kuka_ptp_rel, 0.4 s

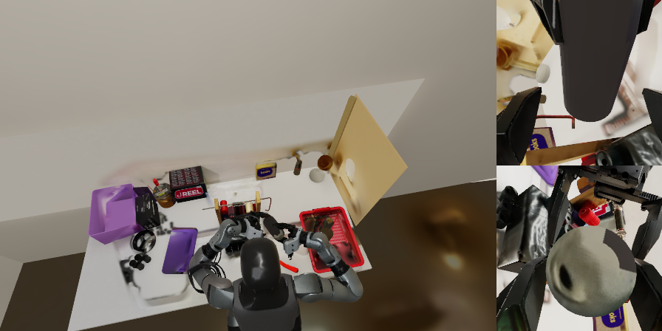R joints -5 -58 -14 -43 11 -6 51, 223 -76 233, 42 84 -36, 61 3 79, 53. L joints -55 41 -27 -29 0 19 -64, 258 -40 216, 16 -86 -49, -65 28 -71, 81. Camera -132 45 1238, 56 -3 -83, -8 -100 -2

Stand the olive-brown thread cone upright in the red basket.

R: GRIP(11.5)
L: PTP_REL {A1 0.48, A2 1.29, A3 1.81, A4 -0.61, A5 -1.32, A6 -0.34, A7 -0.97}
L: GRIP(81.8)
